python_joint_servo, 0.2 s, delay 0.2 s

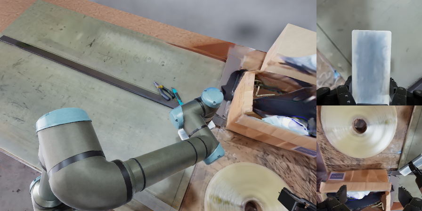R joints 45 -127 110 -96 -70 -40, 377 -328 422, 49 0 -87, 0 100 0, 88. L joints 51 -58 87 -119 -91 4, 599 -43 67, -1 1 -100, 67 74 0, 60. Camera 220 -4 952, 42 19 -89, 40 -92 0
right.servo_j([0.793, -2.214, 1.919, -1.667, -1.229, -0.691])
right.gripper.move(0.088)
left.servo_j([0.896, -1.016, 1.518, -2.072, -1.582, 0.071])
left.gripper.move(0.060)

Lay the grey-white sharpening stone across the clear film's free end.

left.servo_j([0.896, -1.061, 1.466, -1.981, -1.582, 0.072])
left.gripper.move(0.021)
